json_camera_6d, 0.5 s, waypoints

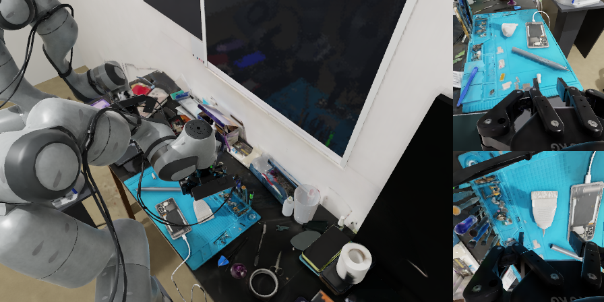R -82 131 1119, -4 55 83, -91 32 -25, 72. L -321 -15 1278, 38 92 -4, -88 35 -30, 33. Camera 1057, 0 -65 -76
{"right": {"position": [-0.082, 0.131, 1.119], "rotation": [0.409, 0.771, -0.488, -0.912, 0.323, -0.254], "gripper": 0.072}, "left": {"position": [-0.321, -0.015, 1.278], "rotation": [0.266, -0.154, -0.951, -0.885, 0.352, -0.305], "gripper": 0.033}}

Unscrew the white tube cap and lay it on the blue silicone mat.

{"right": {"position": [-0.082, 0.128, 1.118], "rotation": [0.409, 0.772, -0.487, -0.912, 0.324, -0.252], "gripper": 0.072}, "left": {"position": [-0.320, -0.014, 1.278], "rotation": [0.266, -0.154, -0.951, -0.885, 0.352, -0.305], "gripper": 0.034}}
